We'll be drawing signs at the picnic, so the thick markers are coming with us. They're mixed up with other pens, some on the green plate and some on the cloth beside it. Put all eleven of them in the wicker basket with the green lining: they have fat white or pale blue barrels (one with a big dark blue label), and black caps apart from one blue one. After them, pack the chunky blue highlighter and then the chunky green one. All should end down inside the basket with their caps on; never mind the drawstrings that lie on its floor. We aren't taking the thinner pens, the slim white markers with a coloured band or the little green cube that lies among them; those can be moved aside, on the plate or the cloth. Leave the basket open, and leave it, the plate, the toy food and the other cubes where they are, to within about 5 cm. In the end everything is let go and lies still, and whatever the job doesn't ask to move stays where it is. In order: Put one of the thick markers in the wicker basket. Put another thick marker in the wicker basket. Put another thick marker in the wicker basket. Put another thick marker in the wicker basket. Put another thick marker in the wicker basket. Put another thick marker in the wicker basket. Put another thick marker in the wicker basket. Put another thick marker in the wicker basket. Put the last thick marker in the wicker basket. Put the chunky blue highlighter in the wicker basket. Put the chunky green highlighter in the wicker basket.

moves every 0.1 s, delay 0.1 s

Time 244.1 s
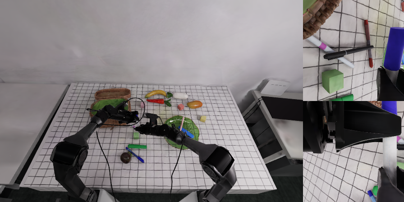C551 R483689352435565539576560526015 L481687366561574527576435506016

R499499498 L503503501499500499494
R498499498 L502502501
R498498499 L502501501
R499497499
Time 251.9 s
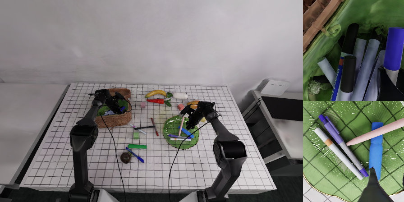C551 R564699362491599505567502574037 L447705391523597512571492430015

R497524501502500498500 L501500501500500500517
R495533502504500497500 L501487504504499500512
R494537502504500496500 L503473508508499499500
R495535504504499497500 L507460505510499498500
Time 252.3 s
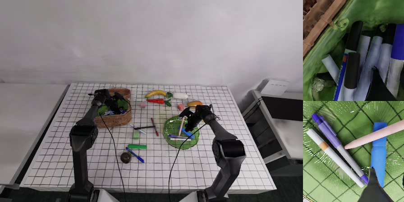C551 R564707362493600507568500573037 L445704391521597513571494430031

R496532505503499498500 L510450502511500498500
R497520504 L510462500508500498500
R498513503 L510473498505500498500
R498510502 L509480497504499498500
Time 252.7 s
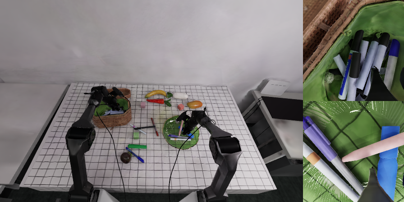C551 R563716362495599509568497574037 L445693392522595522572500430031

R498507502 L509482496503500499500
R498504501 L510482496503500499500
R498501500 L511482497503500499500
R498500500 L512483496503500498500
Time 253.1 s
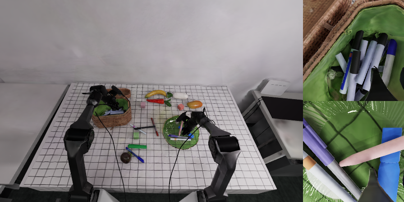C551 R563719363495599510568496573037 L445689392521595525573502431031

R498500500 L512484495503501498500
L512484495503501498500
L513483497503501498500
L513483497503501498500
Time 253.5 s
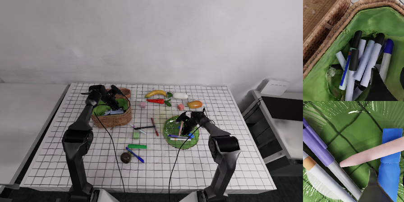C551 R562719363495599510568496574037 L445686390521594527573503431031

R500499500500500500469 L513486498503501498500
R500499500500500500469 L512488498
R500500500500500500484 L511491498
R500500500500500500486 L511493499
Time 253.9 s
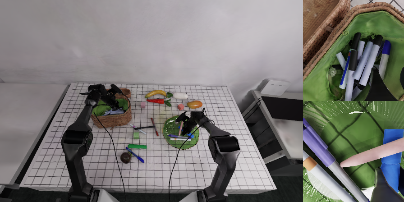C551 R562719363495599510567496574022 L446683390521594528573504431031

R500499500500500500486 L511493499
R500499500500500500486 L511493499
L509494500
L506495500
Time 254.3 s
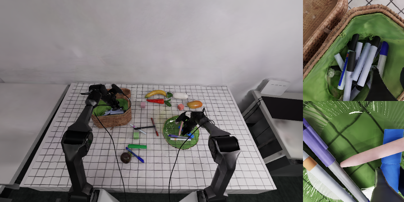C551 R562719363495599510567496574022 L447683390522593528572504431031

R501495498497500497490 L503497501
R503491497494501493490 L502498501
R505487496490501488490 L501498501
R506486495487501484490 L501498501
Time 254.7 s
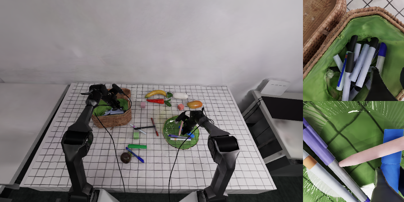C551 R563717363500600507567495574022 L448682390522593529572504431031

R511484491489501485490
R515482487492501487490
R514478488498500492490
R511474492502500496490
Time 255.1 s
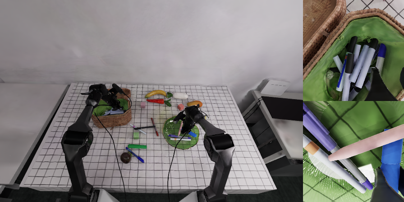C551 R565713360514599496566494575022 L448682390523593529572504431031

R508473494505500499490
R505482494
R505486495
R504487496
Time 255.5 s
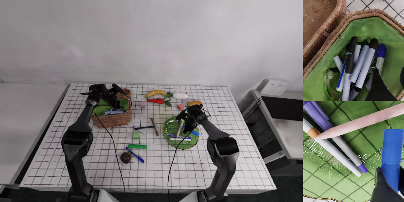C551 R567707359516599500566489575022 L448682390523593529572504431031

R504486496500500499490
R504485497
R504484499
R503484499502500500490
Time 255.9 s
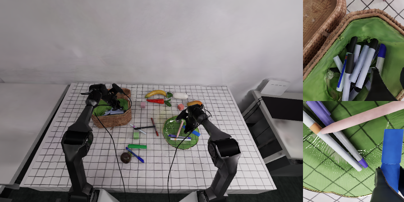C551 R567704358517599500566489574022 L448682390523593529572504431031

R503484500
R503486500
R503490500
R503492500
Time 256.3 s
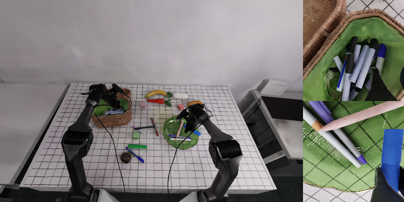C551 R567702358517599501566488574022 L448682390523593529572504431031

R503492501
R503492501
R503493501
R503494500
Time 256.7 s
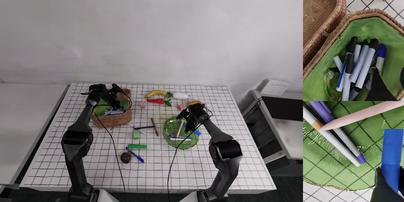C551 R568701358517599501566488574022 L448682390523593529572504431031

R502496500
hold
hold
hold
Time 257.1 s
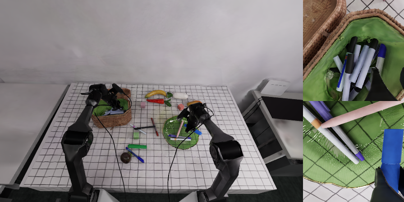C551 R568700358517599501566488574022 L448682390523593529572504431031

hold
R492492500502501504490 L507500497500495497500
R485484500504501509490 L513499494499491494500
R471483502504502515490 L521499491498487490509
R461487503503502519490 L526500488498485487509
R455493504502502521490 L528500487498483486512
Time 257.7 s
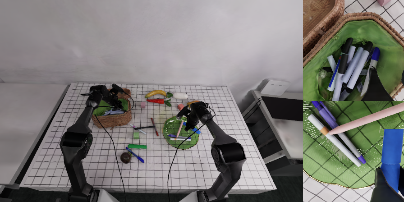C551 R564695359508600506568490573022 L452681388526592531579499439037

R452496504501502522490 L528500488497483486508
R451497506500502523490 L528500488497483486512
R449497508501502523490 L527500488497483486509
R449499509500502523490 L527500488496483486510
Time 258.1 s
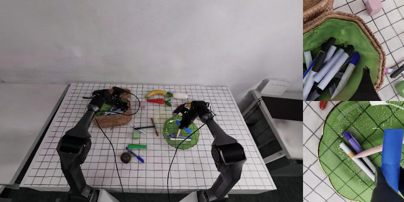C551 R550693359485599506570506571022 L461680384533588534588485455053

R449502509499502522490 L527500488496483485507
R449502510499502522490 L527500488495484485506
R449502509499502522490 L527501488495484485500
R449501510499503522490 L528501488495484485500
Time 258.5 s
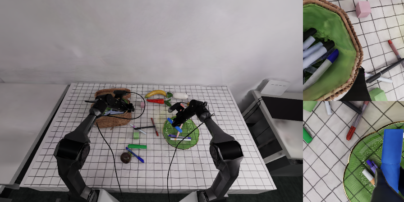C551 R536692362463593506569523569022 L469679379540584537591469473063

R449501510498503522490 L528502489495484485500
R450501509498503522490 L528503489494485485500
R450501509498502522490 L528503489494485485500
R450501509498502522490 L528505491494486485500
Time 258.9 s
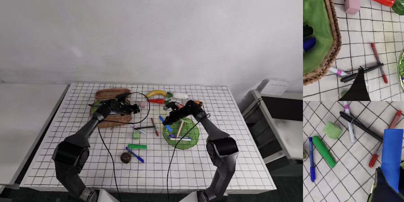C551 R521692364443582506563540567022 L478679376546579540588453491063

R451501509497502522490 L528507492494486485500
R466501507498502515490 L519506495496491490500
R473501506499502512490 L516510500497494494500
R476501506499502510490 L515514505499496496500
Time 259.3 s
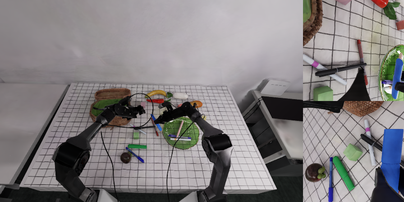C551 R509691366427568504554553565022 L486680373552575542580441506063

R478502506499502509490 L513516506499497498500
R480503505499502508490 L510520505
R482502504499502507490 L507520504
R483502504499502507490 L507518504
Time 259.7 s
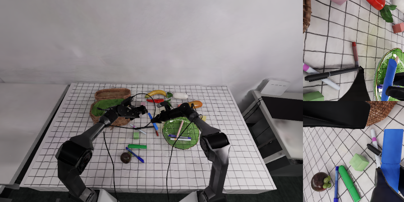C551 R504691368422562505550558564022 L490682375553573544578438508063

R484503504499501507490 L507516504
R484503504499501506490 L507515505
R487503503499501505490 L505511504
R488502503499502504490 L505511504
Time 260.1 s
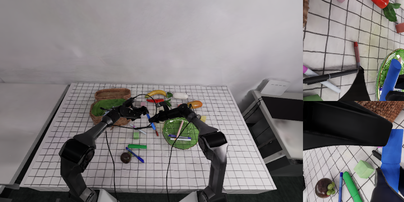C551 R500691368418557505547561564022 L491685376552573543579439508063

R488503503499502505490 L505511504
R488503503499501504490 L505511504
R491504503499501503490 L506511504
R493504502 L506512504
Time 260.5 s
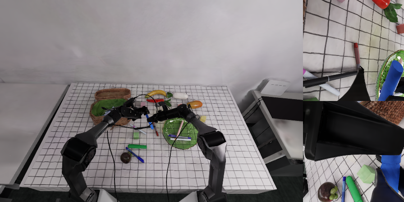C551 R498691369416554505545563563022 L492687377552573543578439509063

R495503501 L506511504
R495503501 L504509503500501501460
R495503501 L503507502500501501460
R495503501 L502506501500501501460
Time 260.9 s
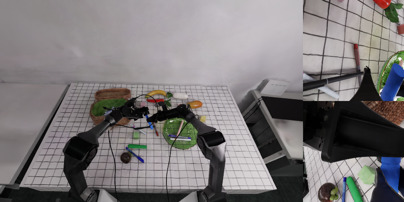C551 R497691369416553505544564563022 L493688378552573543578438509039

R496503501 L502507501500501501477
R498502501 L501508500500501501491
L501507500
L500506499
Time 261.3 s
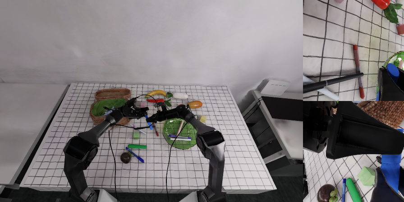C551 R497692369416553506544564563022 L494688378553573544578439508012

L500505498
L500504498
L500504498
L500504498
L500504498
L500503498
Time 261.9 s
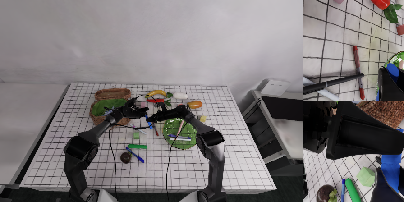C551 R497692370416553506545564563022 L494689378553573544578438508012

L500503499
L500502499
L500502499
L500502499
L500502499
L500502499
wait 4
R500500500500500500516 L500501500
R500500501500500500516 L500500500
R511495498500501499512 L489497505502502503490
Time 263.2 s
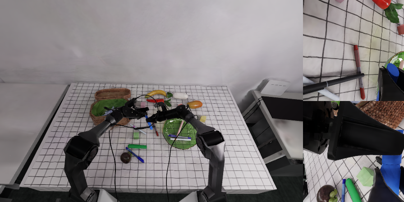C551 R496692370415553506545565562030 L494690378552574543579439509012

R523492495500501496500 L477487511505503506490
R534492490500502493500 L466477515508506510490
R543496487499504490500 L459470517510508513490
R546500484498505488500 L459462517511510515490
